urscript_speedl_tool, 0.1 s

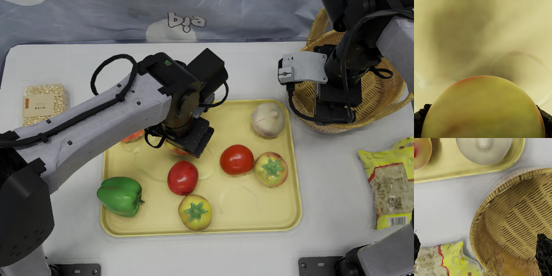R 220 550 265, 1 100 -2, 11 2 99, 93. L -47 653 217, 0 100 0, 89 0 -46, 75. Camera 721, 1 95 32, 100 -1 0

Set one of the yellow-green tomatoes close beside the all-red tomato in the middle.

speedl(in_tool([0.000, 0.000, 0.000, 0.00, 0.00, 0.00]), a=5) # right
rq_move(0) # right
speedl(in_tool([-0.002, 0.000, 0.028, 0.00, 0.00, 0.00]), a=5) # left
rq_move(67) # left
